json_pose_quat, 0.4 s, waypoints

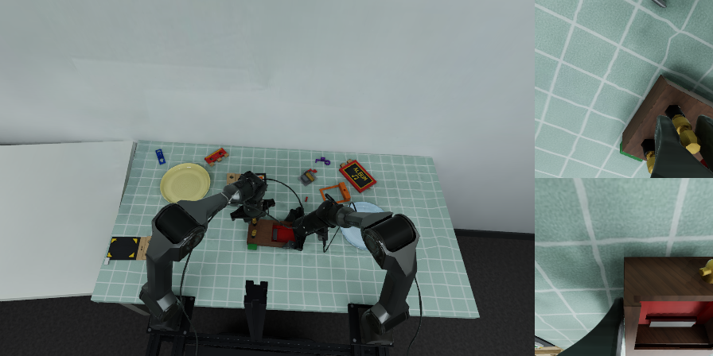R 261 -42 19, 1 50 -87, -100 3 1, 86. L 289 77 70, 0 1 -100, 42 -91 -1, 23. Camera -141 30 1025, 53 1 -85, 6 -100 3
{"right": {"position": [0.261, -0.042, 0.019], "rotation": [0.183, -0.673, 0.693, 0.182], "gripper": 0.086}, "left": {"position": [0.289, 0.077, 0.070], "rotation": [0.006, -0.976, -0.217, 0.000], "gripper": 0.023}}

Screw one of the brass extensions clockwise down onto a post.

{"right": {"gripper": 0.080}, "left": {"position": [0.288, 0.074, 0.074], "rotation": [-0.002, -0.815, -0.579, 0.006], "gripper": 0.018}}
